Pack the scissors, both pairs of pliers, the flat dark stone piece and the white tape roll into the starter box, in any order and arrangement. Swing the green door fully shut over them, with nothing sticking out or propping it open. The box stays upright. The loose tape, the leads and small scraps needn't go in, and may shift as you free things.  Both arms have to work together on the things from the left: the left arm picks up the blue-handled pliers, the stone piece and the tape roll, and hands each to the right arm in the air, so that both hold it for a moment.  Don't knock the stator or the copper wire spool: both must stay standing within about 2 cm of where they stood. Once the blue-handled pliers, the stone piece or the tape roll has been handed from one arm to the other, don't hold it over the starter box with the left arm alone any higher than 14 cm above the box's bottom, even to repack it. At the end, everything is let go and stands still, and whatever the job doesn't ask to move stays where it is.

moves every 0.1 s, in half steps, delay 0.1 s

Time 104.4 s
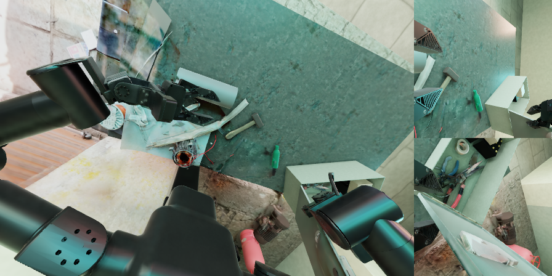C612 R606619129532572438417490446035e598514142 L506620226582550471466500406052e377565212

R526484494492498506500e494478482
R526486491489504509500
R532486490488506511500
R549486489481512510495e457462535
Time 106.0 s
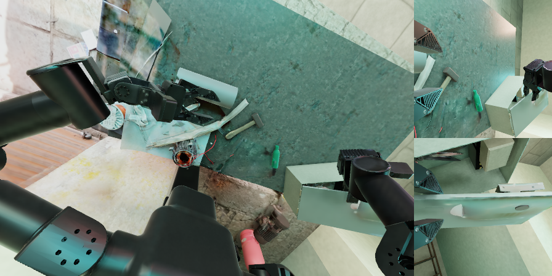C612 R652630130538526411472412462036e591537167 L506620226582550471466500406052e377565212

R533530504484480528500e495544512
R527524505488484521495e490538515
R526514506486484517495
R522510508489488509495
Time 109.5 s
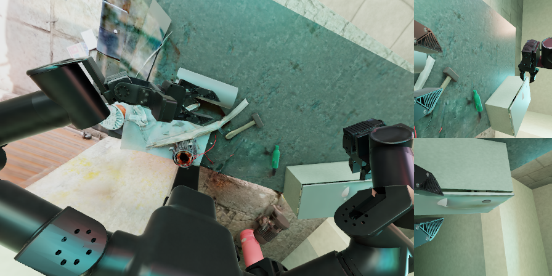C612 R657632155547525415501404472032e587553173 L506620226582550471466500406052e377565212

done
